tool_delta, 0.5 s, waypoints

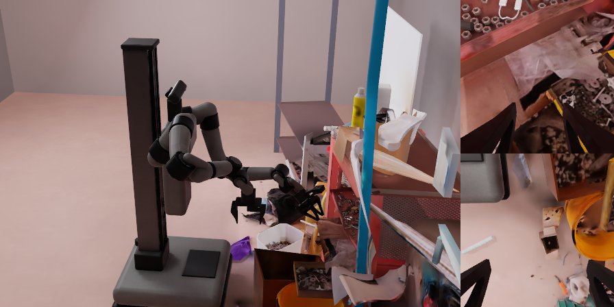R 74 1227 1949, 3 100 -2, 99 -3 -12, 89. L 377 1282 2077, 65 65 -39, -52 1 -86, 43. Camera 1273, 0 43 90, 100 0 0

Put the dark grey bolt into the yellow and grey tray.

L559443497502502498507
